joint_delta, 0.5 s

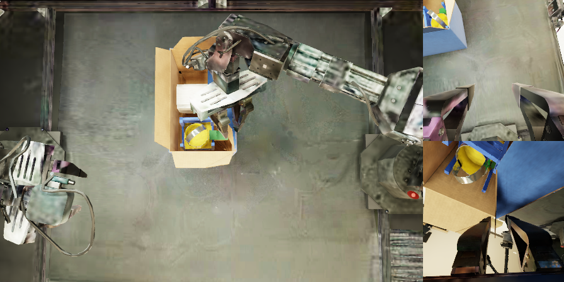R joints -26 25 -19 32 99 30, 78 -38 181, -59 -3 -81, 46 -83 -31, 21. L joints -12 -43 35 1 68 -2, -43 235 259, -8 -47 -88, -99 17 -1, 49. Camera -11 -10 848, 10 1 -99, 1 -100 -1

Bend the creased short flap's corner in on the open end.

R482505419489563504501 L500500500500500500501
